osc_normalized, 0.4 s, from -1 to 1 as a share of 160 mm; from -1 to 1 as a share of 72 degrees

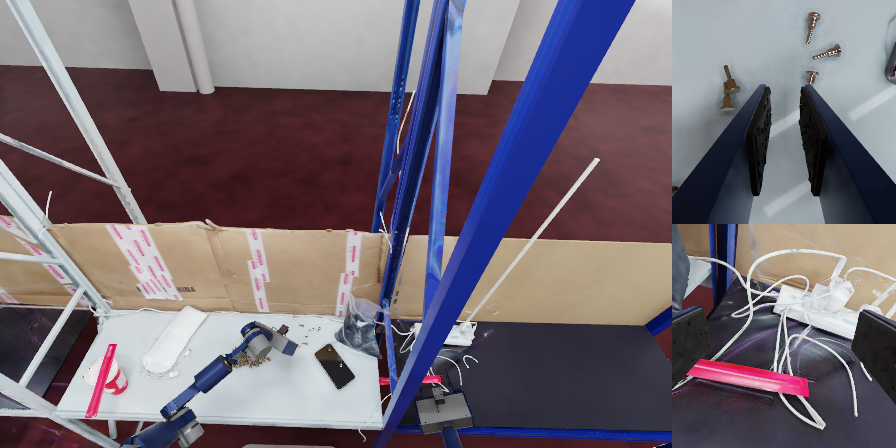R 388 -400 127, 93 -1 -37, 10 -96 27, 86. L 529 103 51, 30 -28 -91, -51 -85 9, 16. Camera -43 -56 1281, 70 -1 -71, 1 -100 2

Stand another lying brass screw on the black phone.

[0.000, 0.000, 0.000, 0.000, 0.000, 0.000, -1.00, 0.053, 0.150, -0.070, 0.091, 0.098, 0.029, 0.63]
